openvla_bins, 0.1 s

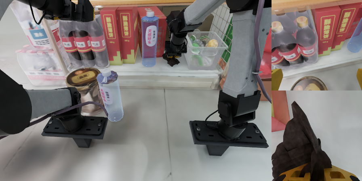R 201 -188 752, 10 27 96, 99 3 -11, 10. L -198 -253 466, 26 -19 95, 96 16 -23, 93. Camera 410, -4 -75 -67

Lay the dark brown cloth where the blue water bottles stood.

130 129 129 126 134 133 0 128 128 128 128 128 128 254
